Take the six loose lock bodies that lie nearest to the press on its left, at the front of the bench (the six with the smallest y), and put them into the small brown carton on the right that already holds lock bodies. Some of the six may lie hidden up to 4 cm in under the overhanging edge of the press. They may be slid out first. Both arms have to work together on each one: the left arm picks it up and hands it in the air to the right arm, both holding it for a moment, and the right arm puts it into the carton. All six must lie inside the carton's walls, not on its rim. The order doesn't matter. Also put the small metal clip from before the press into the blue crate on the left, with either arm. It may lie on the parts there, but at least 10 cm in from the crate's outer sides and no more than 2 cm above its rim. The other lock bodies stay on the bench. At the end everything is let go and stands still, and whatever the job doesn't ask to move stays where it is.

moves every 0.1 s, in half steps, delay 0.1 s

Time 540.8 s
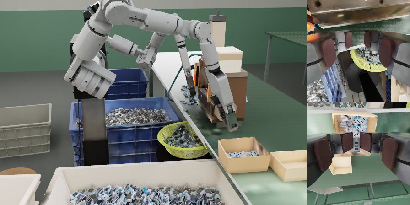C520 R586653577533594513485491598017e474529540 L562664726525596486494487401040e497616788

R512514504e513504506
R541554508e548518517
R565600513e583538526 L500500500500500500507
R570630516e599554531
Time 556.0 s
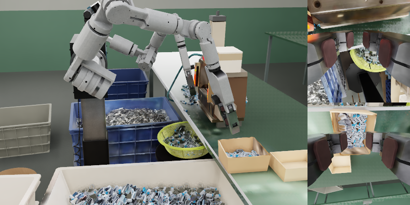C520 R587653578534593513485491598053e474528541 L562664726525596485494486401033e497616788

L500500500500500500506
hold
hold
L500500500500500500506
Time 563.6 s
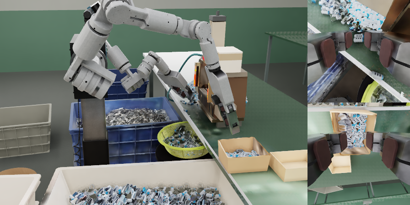C520 R587653578534593513485491598052e474528541 L557681760547570553573502432038e482650765

hold
L500500500500500500507
hold
hold
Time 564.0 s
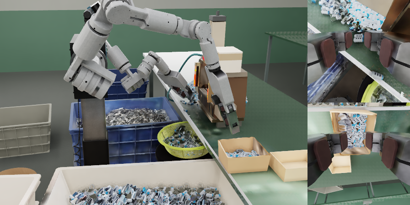C520 R587653578534593513485491598051e474528541 L557681760547570553573502432039e482650765

hold
L500500500500500500507
hold
hold
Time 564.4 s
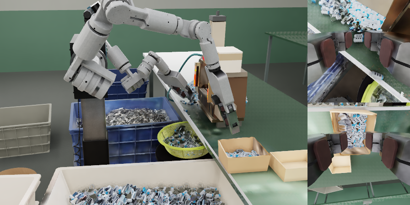C520 R587653578534593513485491598052e474528541 L557681760547570553573502432040e482650765

hold
L500500500500500500505
L500500502500500500506
hold
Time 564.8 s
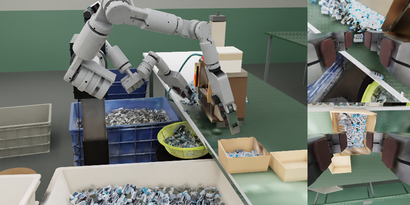C520 R587653578534593513485491598053e474528541 L557681760547570553573502432040e482650765

hold
hold
L500500500500500500508
hold
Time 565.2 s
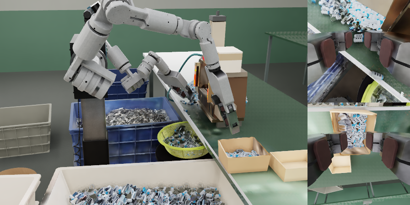C520 R587653578534593513485491598051e474528541 L557681760547570553573502432040e482650765

hold
hold
L500500500500500500506
hold
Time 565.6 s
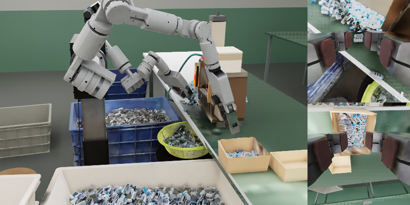C520 R587653578534593513485491598052e474528541 L557681760547570553573502432040e482650765

hold
L500500500500500500505
L500500500500500500505
hold
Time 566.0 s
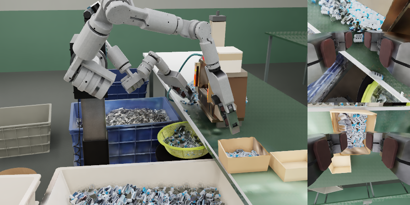C520 R587653578534593513485491598053e474528541 L557681760547571553573502432039e482650765

hold
L500500500500500500506
hold
hold
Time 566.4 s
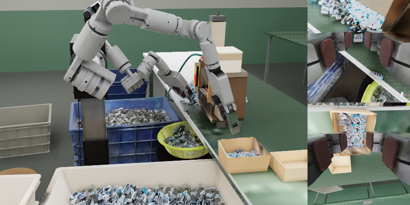C520 R587653578534593513485491598052e474528541 L557681760547571553573502432039e482650765

hold
L500500500500500500506
hold
hold
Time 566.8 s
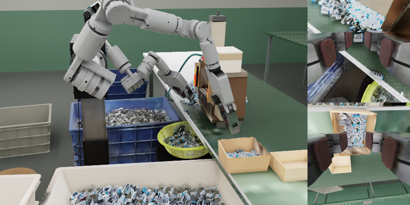C520 R587653578534593513485491598051e474528541 L557681760547571553573502432039e482650765

hold
L500500500500500500508
hold
hold
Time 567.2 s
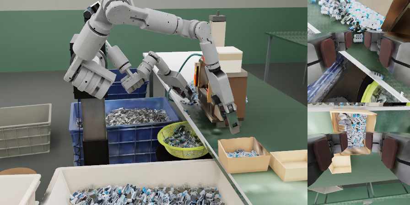C520 R587653578534593513485491598052e474528541 L557681760547571553573501432037e482650765

hold
L500500500500500500507
hold
hold
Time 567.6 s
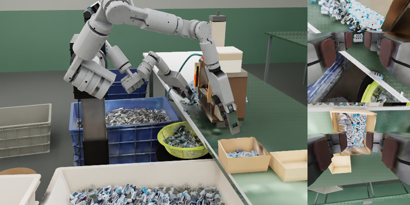C520 R587653578534593513485491598053e474528541 L557681760548571553573501432037e482650765

hold
L500500500500500500506
hold
hold
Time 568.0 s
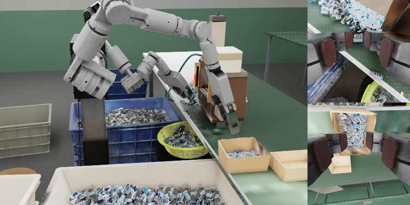C520 R587653578534593513485491598052e474528541 L557681760548571553573501432035e482650765

L500500500500500500505
L500500498500500500505
L499510524495500505500e508498527
L498518568486500516500e521492580
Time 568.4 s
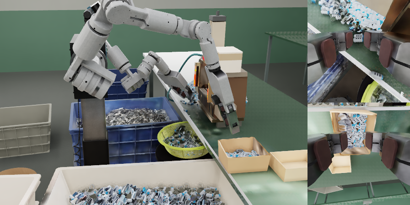C520 R587653578534593513485491598052e474528541 L556682760547572552573502432034e482650766

L499512579484500516507e522488588
L500498540491500505500e509492546
L502496512
hold
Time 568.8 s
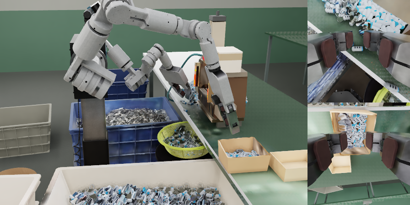C520 R587653578534593513485491598053e474528541 L556684772540579546573502432034e485649778

L500500500500500500507
hold
hold
hold
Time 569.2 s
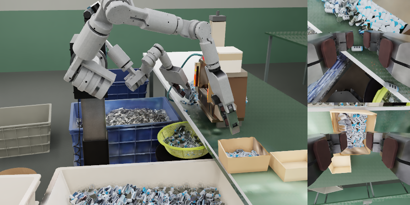C520 R587653578534593513485491598052e474528541 L556684772541579546573502432033e485649778

L500500500500500500509
hold
hold
L500500500500500500505
